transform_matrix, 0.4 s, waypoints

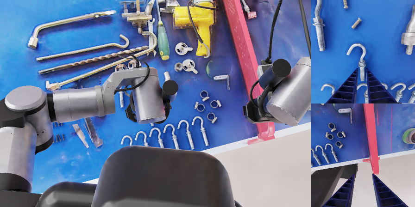R 270 -276 174, 0 0 -100, 17 -98 0, 39. L 273 16 16, 0 0 -100, 34 -94 0, 19. Camera 134 -13 1162, 15 1 -99, 8 -100 0
right matrix: 0.985 0.174 -0.005 0.270 0.174 -0.985 -0.002 -0.276 -0.005 0.001 -1.000 0.174; gripper: 0.039
left matrix: 0.940 0.342 0.002 0.273 0.342 -0.940 0.004 0.016 0.003 -0.003 -1.000 0.016; gripper: 0.019

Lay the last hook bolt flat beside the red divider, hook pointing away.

right matrix: 0.984 0.176 -0.005 0.269 0.176 -0.984 -0.003 -0.276 -0.005 0.002 -1.000 0.174; gripper: 0.040
left matrix: 0.943 0.333 0.002 0.273 0.333 -0.943 0.003 0.018 0.003 -0.003 -1.000 0.040; gripper: 0.020
